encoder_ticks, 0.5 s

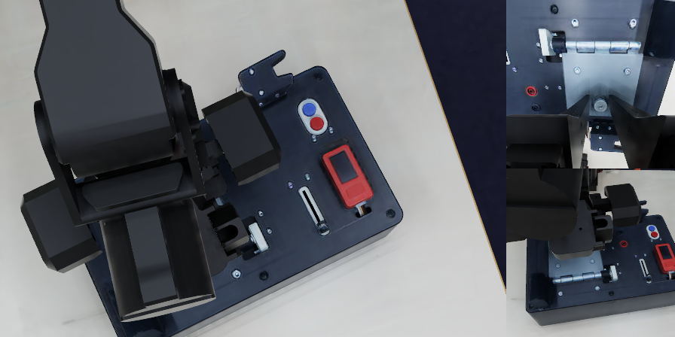R joints -2 89 65 -65 -1 -12, 266 -8 97, 0 1 -100, 18 -98 -1, 23. Camera 405 27 764, -21 6 -98, 28 96 0
2024,3065,2786,1307,2041,1908,23

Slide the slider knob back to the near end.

2024,3059,2825,1262,2040,1908,24
